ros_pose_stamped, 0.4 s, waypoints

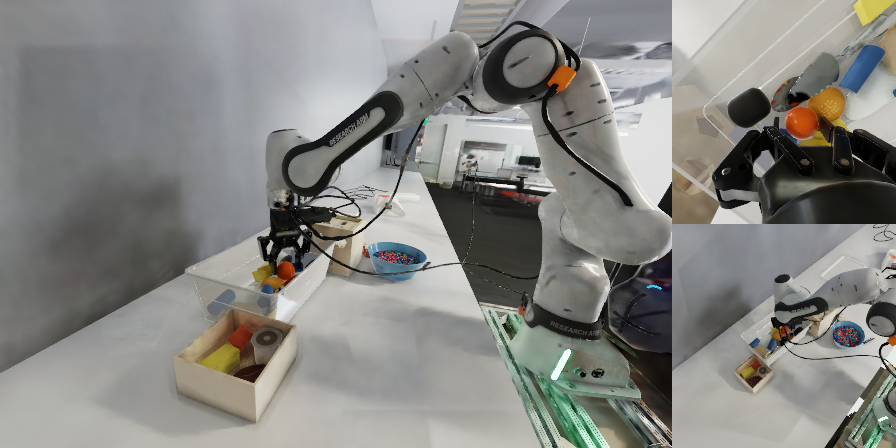R 636 29 41, -3 -1 -100, 65 76 -3, 63. Camera 358 622 366, 24 -93 -28, -96 -27 8
pose: {position: {x: 0.6363, y: 0.0287, z: 0.0412}, orientation: {x: -0.348, y: -0.937, z: 0.012, w: 0.012}}
gripper: {position: 0.0627}

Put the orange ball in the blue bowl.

pose: {position: {x: 0.6370, y: 0.0312, z: 0.0355}, orientation: {x: -0.355, y: -0.935, z: 0.000, w: 0.005}}
gripper: {position: 0.0623}
